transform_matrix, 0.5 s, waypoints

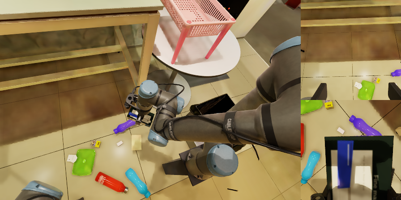R 345 -176 629, 2 1 -100, 77 -64 1, 72. L 371 439 1053, 48 0 -88, -2 -100 -1, 88. Camera 86 -14 1394, 40 -29 -87, -34 -93 15
right matrix: 0.636 0.771 0.022 0.345 0.771 -0.636 0.010 -0.176 0.022 0.011 -1.000 0.629; gripper: 0.072
left matrix: 0.877 -0.017 0.480 0.371 -0.019 -1.000 -0.001 0.439 0.480 -0.009 -0.877 1.053; gripper: 0.088

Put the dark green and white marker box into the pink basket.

right matrix: 0.559 0.829 0.030 0.395 0.829 -0.559 0.011 -0.268 0.026 0.019 -1.000 0.809; gripper: 0.042
